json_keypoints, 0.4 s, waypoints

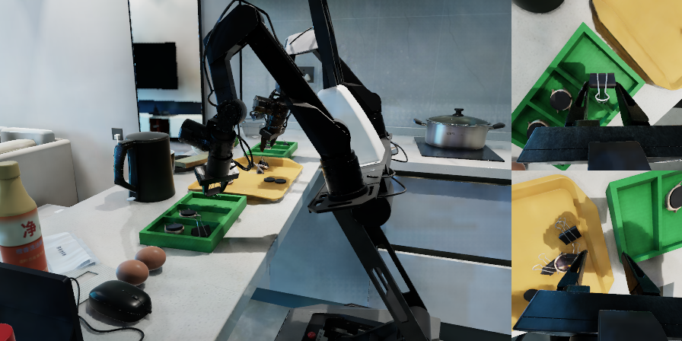R 339 -178 75, 36 -22 -91, -26 -96 14, 57. L 306 315 61, 37 -39 -84, -65 -76 6, 41. Camera -152 1132 389, 37 -89 -28, -92 -38 0
{"right": {"points": [295.9, -151.5, 183.7, 348.9, -141.5, 69.8, 329.3, -215.2, 80.2]}, "left": {"points": [261.1, 361.2, 161.9, 285.9, 291.7, 62.5, 325.7, 337.7, 59.0]}}

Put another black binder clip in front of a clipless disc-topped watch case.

{"right": {"points": [266.6, -107.0, 169.1, 336.2, -105.0, 64.0, 298.4, -172.4, 66.0]}, "left": {"points": [234.7, 405.0, 159.4, 270.8, 341.0, 61.2, 302.6, 380.8, 60.2]}}
